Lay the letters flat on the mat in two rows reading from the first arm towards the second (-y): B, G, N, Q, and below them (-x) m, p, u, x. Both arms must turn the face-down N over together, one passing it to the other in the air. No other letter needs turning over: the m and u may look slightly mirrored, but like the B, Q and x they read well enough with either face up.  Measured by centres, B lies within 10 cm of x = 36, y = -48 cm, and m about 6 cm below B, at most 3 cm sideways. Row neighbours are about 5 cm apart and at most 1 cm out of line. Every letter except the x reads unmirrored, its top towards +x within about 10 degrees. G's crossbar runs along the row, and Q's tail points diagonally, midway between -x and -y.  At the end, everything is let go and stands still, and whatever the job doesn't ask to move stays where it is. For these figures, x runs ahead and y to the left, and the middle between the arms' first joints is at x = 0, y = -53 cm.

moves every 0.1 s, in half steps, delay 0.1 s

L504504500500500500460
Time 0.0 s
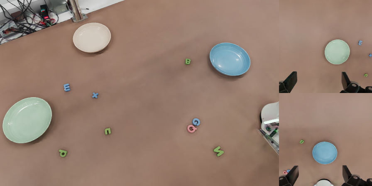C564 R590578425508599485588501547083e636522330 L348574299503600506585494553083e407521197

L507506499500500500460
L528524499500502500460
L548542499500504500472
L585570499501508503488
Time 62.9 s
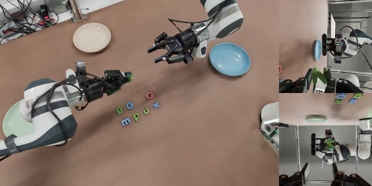C564 R517635359412502452548500412046e611533338 L492647336584528547524404515028e365590241

R607472530496496503500 L512556491467498559490
R575480509496494503500 L501562494468498562490
R550484496496494503500 L495556497468498562490e739236481
R531488485496494503500 L489548499470496563490
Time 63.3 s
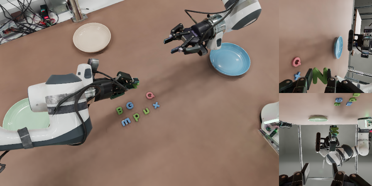C564 R526633364412501453547500412046e616531340 L497658334573557538549418530028e390562243

R522490480496492503500 L487542499471496564490
R521490482497492501500 L489540496472496562490
R521492482497492501500 L492550489471496557490
R520492484497494501500 L491574484470496554490
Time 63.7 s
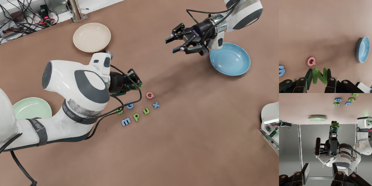C564 R527633363412501452548500412046e616531340 L499657334554578531569438538028e419542237

R517492489 L487598482465498554490
R514492496 L484620484465498554490
R510494499 L482628488465498556490
R504496500 L483632493465498554490
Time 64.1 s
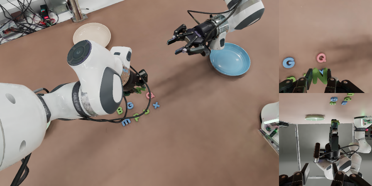C564 R529632362413500450550499413046e617531340 L501664330528594516582467547028e439541233

L485638498467498555490
L484636505471500548490
L480632507476500544490
L474616511483500531490
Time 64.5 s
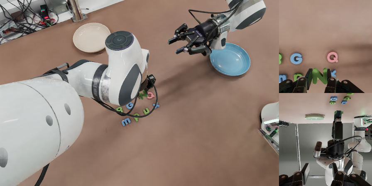C564 R529632362413500450550499413046e618530340 L504672329511599505586488550028e448546235

L469600510488500525490
L464584507492500518490
L461572504494500515490
L461564501493500512490
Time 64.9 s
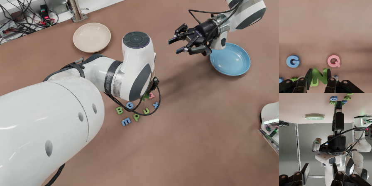C564 R529632362413500450550499413046e618530340 L505677330506600502586494550028e452552238

L460562498493500512490
L461564497493502512490
L461564497493502512490
L467560498494500510490
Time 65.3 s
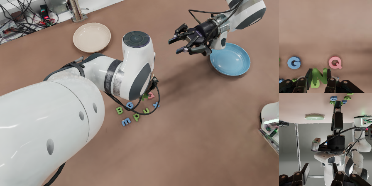C564 R529632362413500450550499413046e618530340 L501680330502600501587498550028e452554239

L479548500496500507490
L491528500
L499510502
L502494501
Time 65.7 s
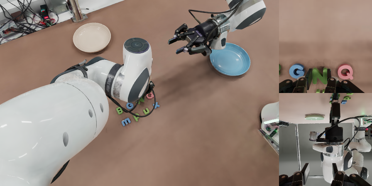C564 R529632362413500450550499413046e618530340 L500686330500600499587501550028e453557240

L500488500
L499490497
L497494494
L498494492
